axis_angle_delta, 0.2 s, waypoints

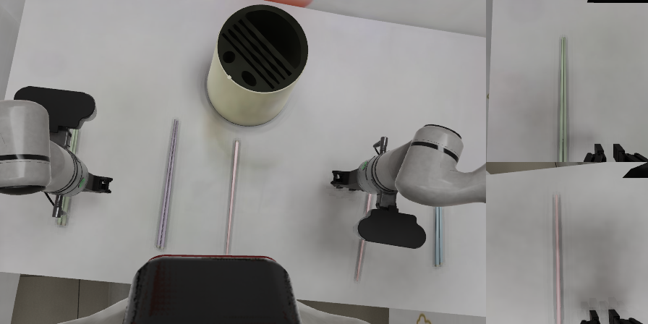R 227 -265 37, 0 0 -100, 17 99 0, 18. L 217 189 91, 0 0 -100, -9 -100 0, 17. Camera 144 11 905, 14 -9 -99, 0 -100 9

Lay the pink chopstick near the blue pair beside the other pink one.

right position: -0.3 -0.4 0.0; rotation: 0.14 -0.13 0.98 0.1; gripper: 1.7
left position: 0.0 0.0 0.0; gripper: 1.7
